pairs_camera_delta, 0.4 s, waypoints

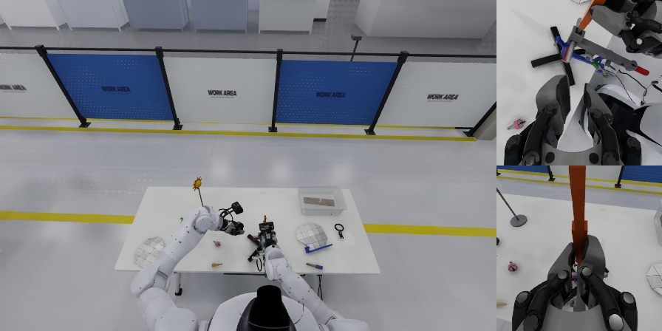R 83 312 1181, -21 -51 84, 98 -13 16, 14. L -30 329 1163, 74 37 56, 44 37 -82, 17. Camera 1323, 0 -70 -71

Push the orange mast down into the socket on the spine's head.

R: position x=+0 y=+10 z=+10 rotation rx=-0.3 ry=-0.1 rz=-0.1 grip=-14 | L: position x=+0 y=+0 z=+0 rotation rx=+0.0 ry=+0.0 rz=-0.1 grip=-1
